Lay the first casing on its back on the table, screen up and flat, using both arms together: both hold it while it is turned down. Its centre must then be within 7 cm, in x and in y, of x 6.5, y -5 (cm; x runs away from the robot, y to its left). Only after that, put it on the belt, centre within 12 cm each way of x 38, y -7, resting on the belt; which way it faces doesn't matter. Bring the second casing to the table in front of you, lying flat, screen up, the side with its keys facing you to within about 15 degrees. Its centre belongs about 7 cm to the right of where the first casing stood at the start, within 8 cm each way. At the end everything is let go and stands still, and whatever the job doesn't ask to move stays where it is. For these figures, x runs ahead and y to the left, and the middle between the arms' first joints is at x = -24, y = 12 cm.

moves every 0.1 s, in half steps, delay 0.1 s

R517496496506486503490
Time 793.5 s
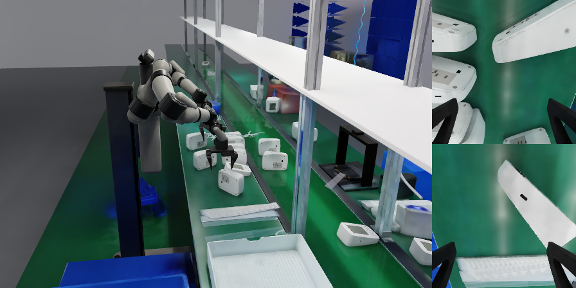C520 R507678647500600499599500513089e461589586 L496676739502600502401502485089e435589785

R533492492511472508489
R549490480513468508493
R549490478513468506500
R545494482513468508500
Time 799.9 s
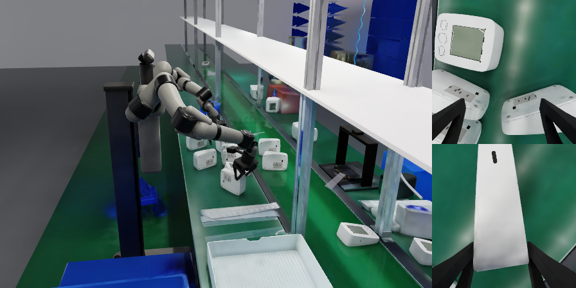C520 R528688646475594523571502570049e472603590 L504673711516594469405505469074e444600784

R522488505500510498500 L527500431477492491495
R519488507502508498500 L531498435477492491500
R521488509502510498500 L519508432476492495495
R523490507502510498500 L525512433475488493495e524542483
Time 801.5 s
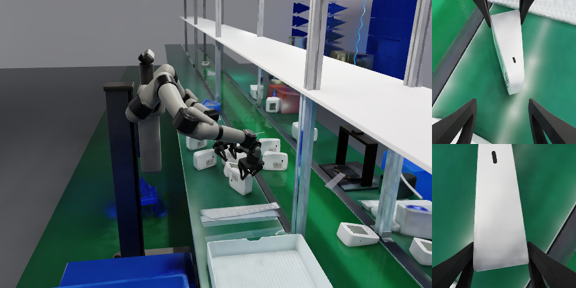C520 R535689647480594527582501557049e473604591 L519679675537567436413500450051e454626773

R505496505 L507506491
R505496505500504500500 L507506491496498497500
R505496505 L508504489
R504498503 L507504491496496497500
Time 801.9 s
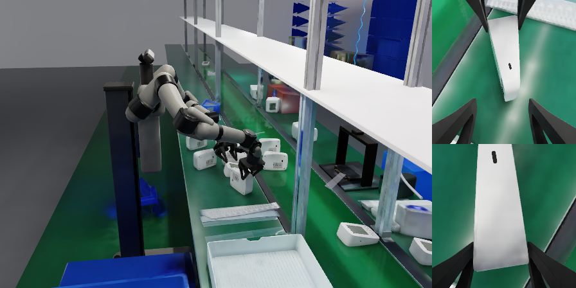C520 R536689647481594527583501556049e473605592 L520680673538566434414499450051e454628772

L505502495e495516495
hold
hold
hold
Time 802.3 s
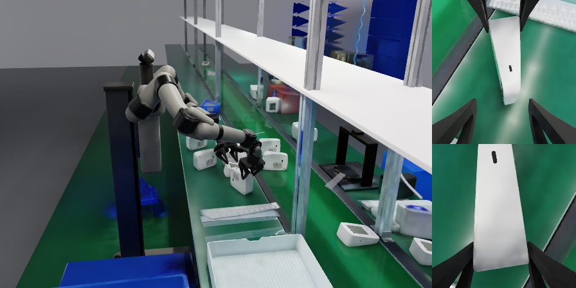C520 R536688648481594528583501556049e473605592 L520681673539565435415499448051e454631770

hold
L506510487
L507520477
L507526475
L505524480
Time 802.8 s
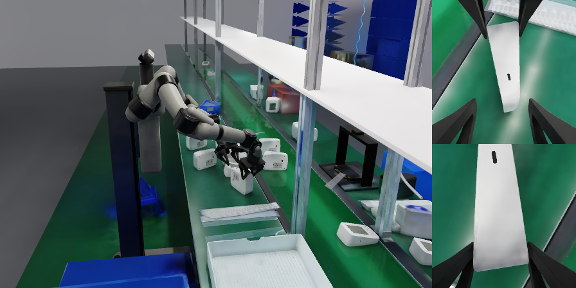C520 R536688648481594528583501556049e473605592 L522683669540564434414500448051e455633768

L502518484
L500514486
L501514490
L501516492
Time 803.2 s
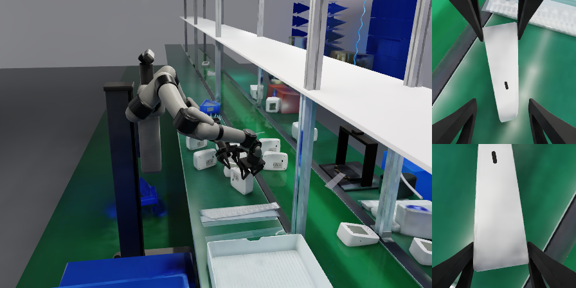C520 R536688648481594528583501556049e473605592 L523685666540564434414500448051e456636765

L501514492e495520489
L499514492e495520489
L499512490
L499508492
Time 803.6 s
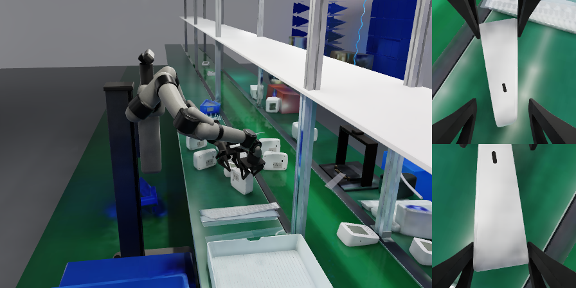C520 R536688648481594528583501556049e473605592 L523687665540564435415500448051e456638764

L499506496500502500494
L500504500500502500494
L500504502500500502488
L500502502500500500488
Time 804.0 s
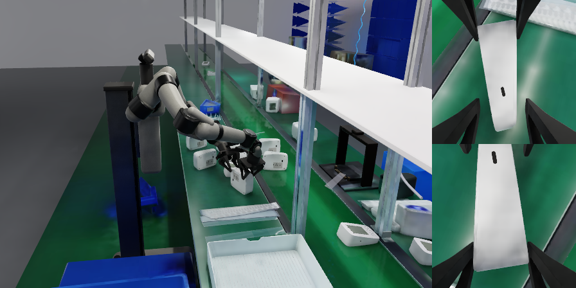C520 R536688648481594528583501556049e473605592 L523687664540564434414500448038e456639763

L498504500500500500488
L500502500500500500488
L500502502500500500488
L500502502502500500488
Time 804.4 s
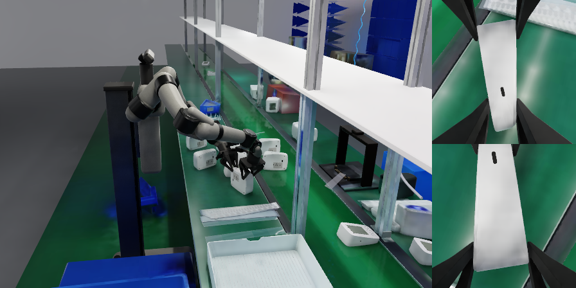C520 R536688648481594528583501555049e473605592 L523688664540564434414500448026e456639763

L500500500500500500494
L498500500500500500494
L498502500500500500494
L500500500500500500504
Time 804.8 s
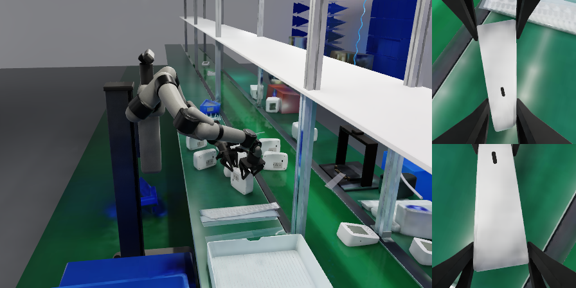C520 R536688648481594528583501555049e472604591 L523688664540564434414500448025e456639763

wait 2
R491498495508500487500 L491498495508500487500
R481496489516500474500 L481498489514500474500
R474494484517500466500 L472500484516500468500
R472498482515500466500 L472502484516502470500
R474500480515500466500 L472502484516502470500e474536486
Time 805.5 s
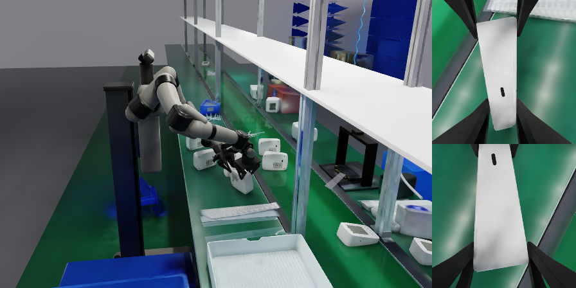C520 R533687647501592538581477553049e465599586 L520688663554561442417525450026e455640762

R472502482516498468500 L472504484516500470500e468544484
R470506482514498468500 L468506482514500470500
R472506482517498466500 L468508482514502470500
R474508482517500466500 L474506482514502470500e477532479
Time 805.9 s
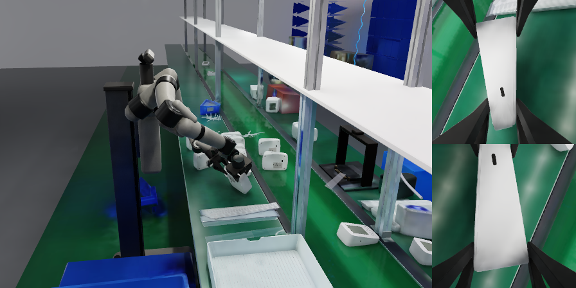C520 R528688645522584550573452549049e458595582 L515689661567554450426550455026e451646759

R474510480514500468500 L474508480514500470500e469540476
R474512482514498468500 L472512482514500470500
R474514484514498468500 L472514480514502470500
R476516487514500468500 L478514485514500470500
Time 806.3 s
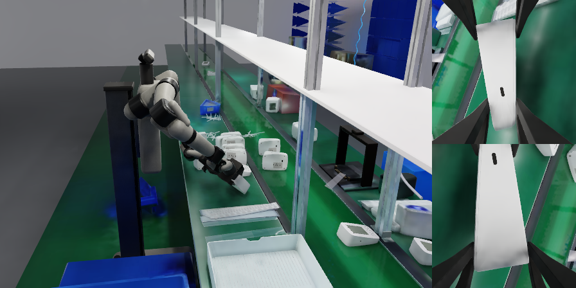C520 R523689642540570559559431542049e454595580 L511691659578542454440570462026e445653755

R476518487514500468500 L478516483514500470500e450544469
R476522487516500468500 L476520485516500470500
R475524489516500468500 L478522485516500470500
R481520491518506488514 L483522492511504491514e462522485
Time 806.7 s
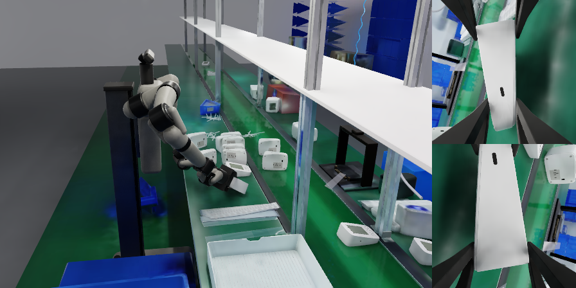C520 R520692640554552566541415533049e452600579 L508695657587529459458586472026e438659750

R477520493521512509508e482530485 L485518492507510511508e475508503
R465530489509510521511 L487520494496508528511
R466532496499502522505 L500516502490500529500
R488514500494498517509 L501516504486498532509e469510502
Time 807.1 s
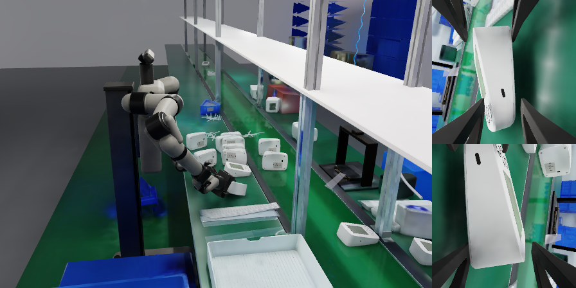C520 R517696639554552566550417525061e450605577 L506698655581539455447580474039e433661750

R498510498492498515506 L496518499484500532507e464512499
R498508498490500513509 L492518499484500530509
R498506500492500511506 L494516499486500526506
R500502500497498508500 L500510502492498517500
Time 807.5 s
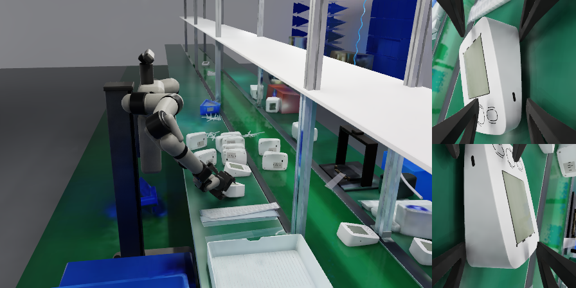C520 R516699639548560563558424529071e450604577 L505701655571549451432565466049e429662750

R499502496497498506505 L500508502492498515505
R494504497495500507500 L496508499489500519505
R495498495495500509505 L498500500492500515505
R493494495495500509500 L496494499494500511500
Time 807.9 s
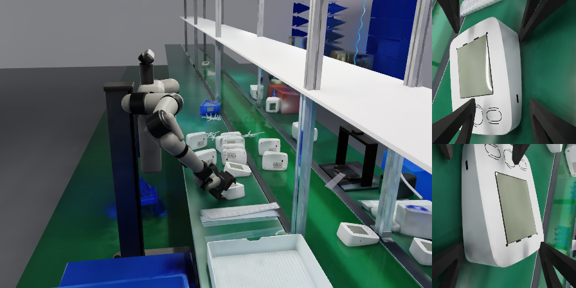C520 R516699638545564562562427531075e450603577 L504702655567553448426556463055e428663750

R495496493495500505500 L496496499497498508500
R494498497
R496500499 L500504502
R496500499
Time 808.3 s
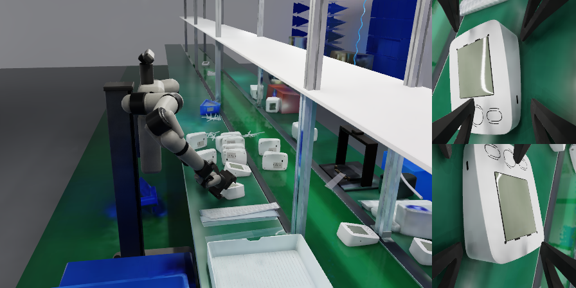C520 R515698638544566561563429532076e450601577 L504701655565555448425554462056e428663750

hold
hold
hold
hold
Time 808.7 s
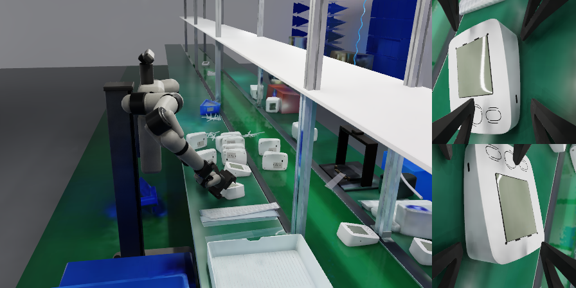C520 R515698638543566561563429532076e450600577 L504702655565555448425554462056e428662751

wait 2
R501498490495500509514 L486478516500502502535
R501494480491500521514 L474456531502502502535
R505488480491498521509 L470456532504502503522
R511488479489498523500 L478456531507502507500
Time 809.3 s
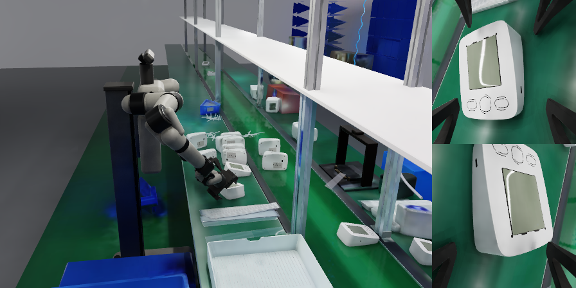C520 R515698635533575557572441536088e451597577 L499695660563558448423551462090e428659756

R513490476486500526500 L485446536511502509500
R513490479492500517500 L495454524505502505500
R518492484492500517500 L499462524507502505500
R520496483488500529500 L492466533511504511500e538462531
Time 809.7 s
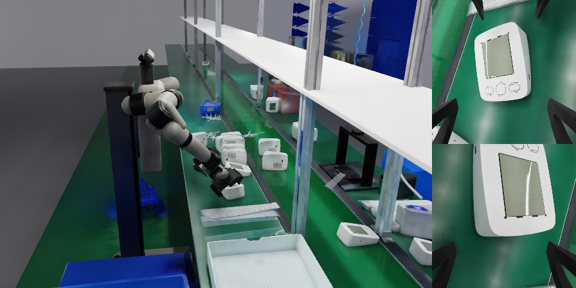C520 R516698630520585549582458540088e451595578 L497687665559565451419547466090e431654761

R521494491494500517500 L497464522505504505500e537466527
R526490501496500514500 L506476529506502501500
R518502500493500521500 L495496536507500507500
R520500501493500519500 L495492536507500507500
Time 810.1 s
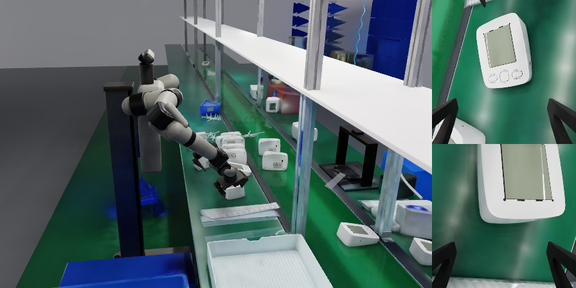C520 R519697628508589544586472542088e453597578 L497683670555569453417545468090e435649766

R528496502494500517500 L500488528505502505500
R522500501491500519500 L502492529
R526500503494502515500 L507490527504500499500
R519498507497500510500 L502494516
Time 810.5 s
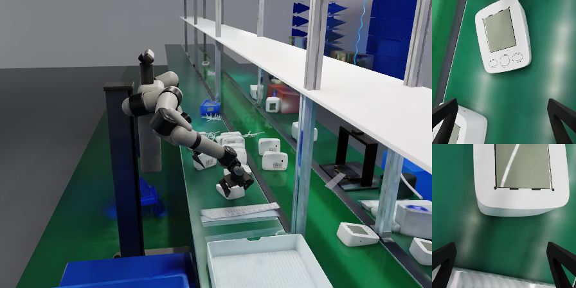C520 R523697628495592538589486544088e455603579 L497682676553572455415543470090e439641771

R518500502497502510500 L499494508502502500500
R516502502496502512500 L501494506
R518500504497500510500 L501494504
R517500506497500510500 L499494504
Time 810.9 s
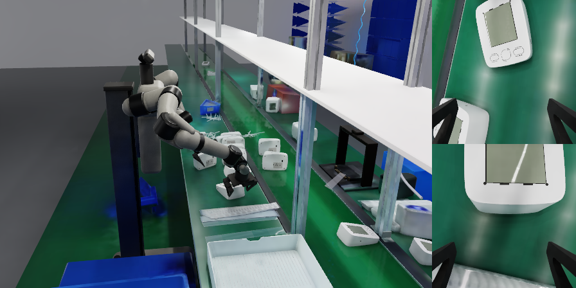C520 R525697628488593535590496544088e458608580 L497681678552573455414543471090e440637773

R516500504497500510500 L499494504500500500500
R516500502497502508500 L501496504
R512498504 L502496502
R508498503 L502496502e508490503
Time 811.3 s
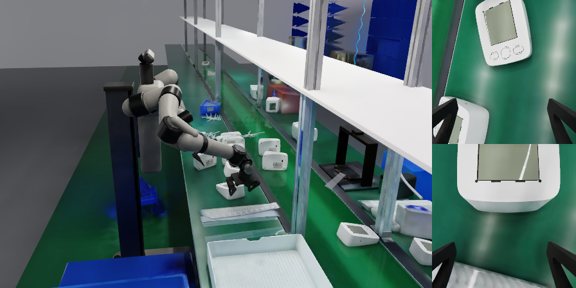C520 R527697628483593533590501543088e459610581 L496681678551573455414542471090e441636774

R506500501 L502496500
R506500501
R506500501
hold
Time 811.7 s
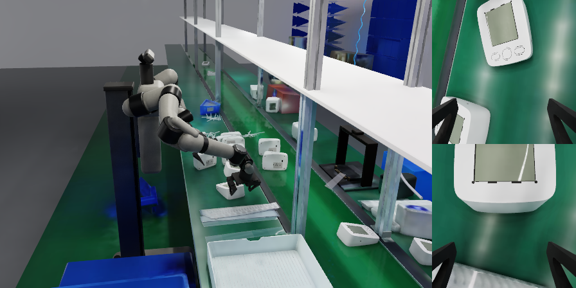C520 R527697628483593534590501543088e460611581 L496680678551573455414542470090e442635774

hold
hold
hold
hold
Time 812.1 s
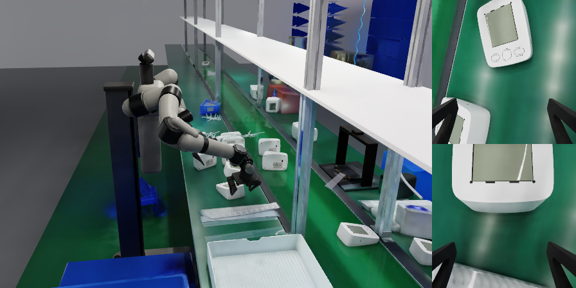C520 R527697628484593534590500543088e460612582 L497680678552573455414542470090e442631775

hold
R498518512 L498496530505502507500
R497536524 L494492560510502513500
R495548536 L501486583515500512500
R490540527 L503488557509500507500
R487522521 L499490554507500509500
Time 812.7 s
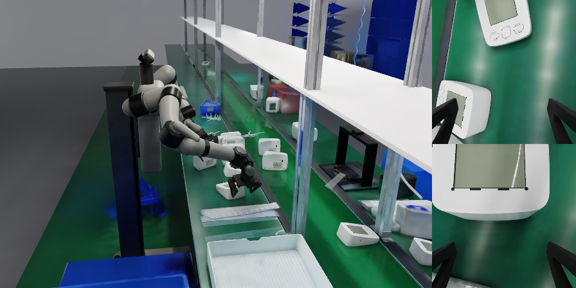C520 R528703633484593533590500543088e461615583 L496679691546579460411538474090e442616781

R492506515 L492488559506502515500
R492504515 L496486580512502516500
R492502511 L501490551509502507500
R487502508 L496492548507502509500
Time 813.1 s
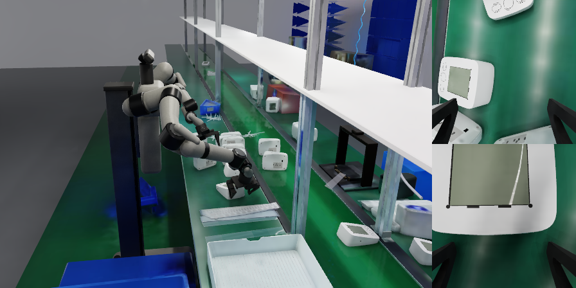C520 R527704635484593533591501542088e461617583 L496676702539585464408533476090e438600784

R481502508 L489492555506502515500e472420500
R475502509 L494488576510500515500e464408495
R480504499 L502482577512500514500
R482506502 L500482575510502513500
